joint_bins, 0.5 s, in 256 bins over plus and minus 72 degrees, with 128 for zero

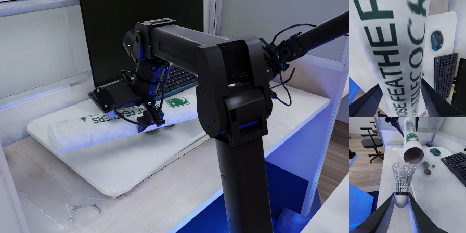R joints 8 95 61 -20 -58 -54, 355 -104 92, 18 87 -45, 98 -18 4, 27. L joints -16 105 103 -62 -10 -95, 434 197 126, 41 2 -91, 90 -18 40, 67. Camera -117 614 516, 62 -62 -49, -71 -70 0

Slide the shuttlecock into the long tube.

128 128 128 128 128 128 73 122 121 115 135 134 122 77
